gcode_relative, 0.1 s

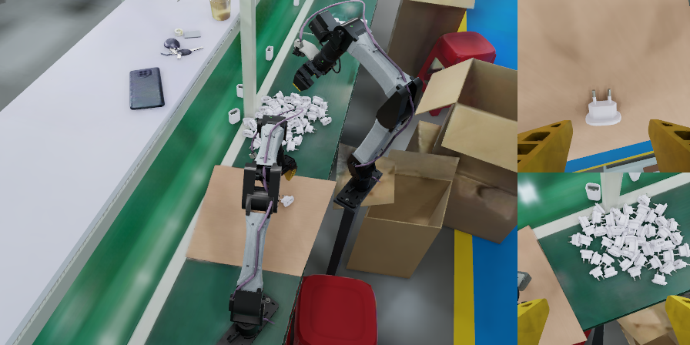R 277 -348 313, 50 1 -87, 2 -100 0, 94. L 196 -109 68, -22 -2 -98, -15 -99 5, 62. Camera -261 598 1102, 40 -51 -76, -79 -61 0

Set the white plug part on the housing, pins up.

T2 G91 G1 X0.1 Y0.6 Z-0.4 A0.3 B0.0 C-0.2 S62.4
